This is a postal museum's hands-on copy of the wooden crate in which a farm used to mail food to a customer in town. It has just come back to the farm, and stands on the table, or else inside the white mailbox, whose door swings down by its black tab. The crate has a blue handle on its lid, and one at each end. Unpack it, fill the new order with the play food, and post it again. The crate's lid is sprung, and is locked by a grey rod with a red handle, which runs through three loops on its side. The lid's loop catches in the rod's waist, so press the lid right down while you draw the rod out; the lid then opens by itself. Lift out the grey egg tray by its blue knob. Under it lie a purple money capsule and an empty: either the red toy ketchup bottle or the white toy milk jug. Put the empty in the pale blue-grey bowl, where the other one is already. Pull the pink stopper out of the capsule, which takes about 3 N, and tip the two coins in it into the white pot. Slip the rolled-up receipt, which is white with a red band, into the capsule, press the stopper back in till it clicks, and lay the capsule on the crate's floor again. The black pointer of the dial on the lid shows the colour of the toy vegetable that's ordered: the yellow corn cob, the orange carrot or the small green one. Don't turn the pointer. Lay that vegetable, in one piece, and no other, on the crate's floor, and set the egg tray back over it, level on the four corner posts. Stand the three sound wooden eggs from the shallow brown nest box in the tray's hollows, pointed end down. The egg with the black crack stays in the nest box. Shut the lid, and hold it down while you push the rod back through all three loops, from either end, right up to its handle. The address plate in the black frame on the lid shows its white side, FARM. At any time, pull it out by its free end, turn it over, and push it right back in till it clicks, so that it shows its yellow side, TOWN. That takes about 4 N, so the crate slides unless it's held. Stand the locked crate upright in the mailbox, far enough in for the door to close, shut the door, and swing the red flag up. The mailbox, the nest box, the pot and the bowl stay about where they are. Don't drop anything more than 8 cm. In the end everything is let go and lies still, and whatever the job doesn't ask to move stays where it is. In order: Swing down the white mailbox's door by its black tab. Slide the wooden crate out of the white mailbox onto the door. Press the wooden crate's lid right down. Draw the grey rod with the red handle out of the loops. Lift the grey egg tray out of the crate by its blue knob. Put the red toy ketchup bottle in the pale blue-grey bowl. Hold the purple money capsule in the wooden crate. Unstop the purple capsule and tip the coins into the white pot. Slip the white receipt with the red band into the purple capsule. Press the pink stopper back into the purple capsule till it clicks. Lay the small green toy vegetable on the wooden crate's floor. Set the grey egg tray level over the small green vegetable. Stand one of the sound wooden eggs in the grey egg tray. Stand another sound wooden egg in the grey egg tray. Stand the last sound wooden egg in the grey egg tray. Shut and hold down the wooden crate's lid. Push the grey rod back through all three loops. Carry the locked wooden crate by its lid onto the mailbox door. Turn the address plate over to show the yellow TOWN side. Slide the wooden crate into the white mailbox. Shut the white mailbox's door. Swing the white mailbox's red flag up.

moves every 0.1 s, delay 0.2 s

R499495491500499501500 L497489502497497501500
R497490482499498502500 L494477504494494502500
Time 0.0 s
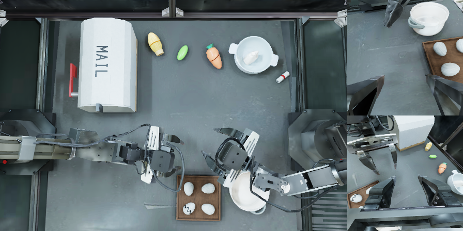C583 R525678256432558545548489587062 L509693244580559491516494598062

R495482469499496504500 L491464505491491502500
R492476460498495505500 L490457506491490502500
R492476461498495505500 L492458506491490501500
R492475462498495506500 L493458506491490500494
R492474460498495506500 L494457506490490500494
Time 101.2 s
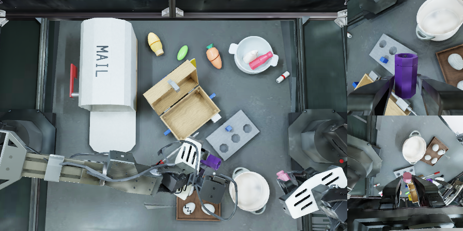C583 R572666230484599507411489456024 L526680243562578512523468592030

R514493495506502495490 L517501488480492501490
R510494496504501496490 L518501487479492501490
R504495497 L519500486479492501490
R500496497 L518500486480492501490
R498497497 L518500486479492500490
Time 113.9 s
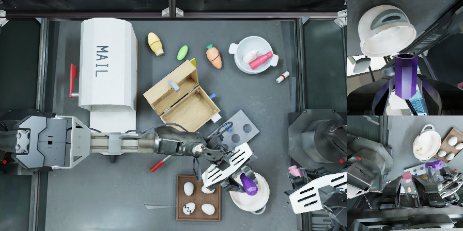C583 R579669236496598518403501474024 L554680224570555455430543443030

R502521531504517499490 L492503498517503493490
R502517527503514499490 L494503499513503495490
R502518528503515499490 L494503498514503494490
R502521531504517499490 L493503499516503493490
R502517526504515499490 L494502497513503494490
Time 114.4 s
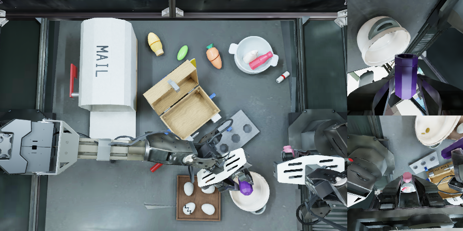C583 R578676247501597523400502494024 L552680225574556463433558454030

R503519527504515499490 L494503496514504494490
R503522530504516499490 L493504498517504493490
R503518527503514499490 L494504498514503495490
R503519528504515498490 L494502497514504494490
R503521531504517498490 L493503498517505493490
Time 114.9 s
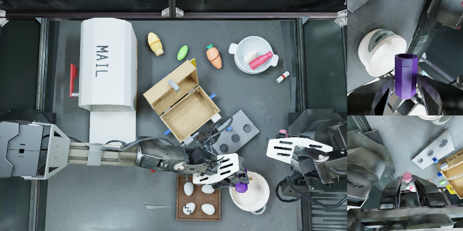C583 R578683259506596526402502517024 L549680227578556472438572471030

R504518526503514498490 L494503497514504495490
R505519527503515498490 L494504497514504495490
R504522529504516498490 L493504498516505494490
R505518526503514498490 L495503498514505494490
R505518527503514499490 L494504498515505494490
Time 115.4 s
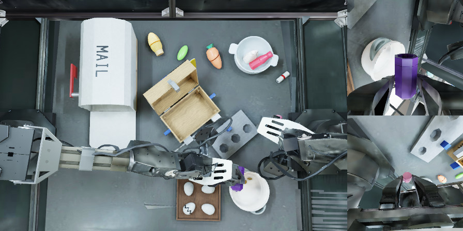C583 R578692271515595528409502541024 L546680228582554481444582492030

R505521529504516499490 L492505498518506493490
R506525531504517498490 L491504498521506492490
R506527528504516498490 L491503498522507492490
R505527517502510499490 L491504499522507492490
R504526509501504499490 L491504499521506492490
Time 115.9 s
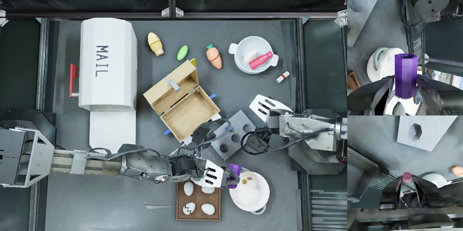C583 R578701284523593529421500562024 L543680230587549488454587519030

R504524503 L491504499522507492490
R505522501 L491505498522507492490
R505517501 L491505498522508492490
R506513500 L491505498522508492490
R506508500 L491505498523508492490
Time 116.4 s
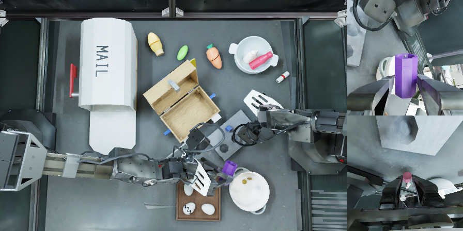C583 R578710286524593529424500564024 L540681232591542494465582545030

R506504500 L491504498523508492490
R506502500 L490504498522508492490
R505501500 L490505498521508492490
R506501500 L490505497521508492490
R506501500 L490505497522508491490
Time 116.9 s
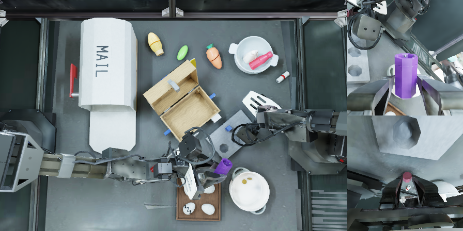C583 R578712286524593529423500564024 L536681234595532498480566572030

R506501500 L489505497522508491490
R506501500 L489506498522508492490
R506501500 L489508499521508492490
R505500500 L489508501521507492490
R504500500 L489509502521507492490
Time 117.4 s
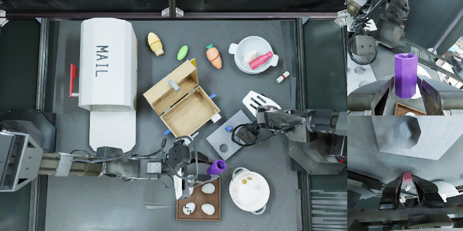C583 R578712286524593529423500564024 L532680235598519496496541591030

R503500500 L489512503521506492490
L488515504521506492490
L488515503520506492490
L488515503518506492490
L489515502516505493490
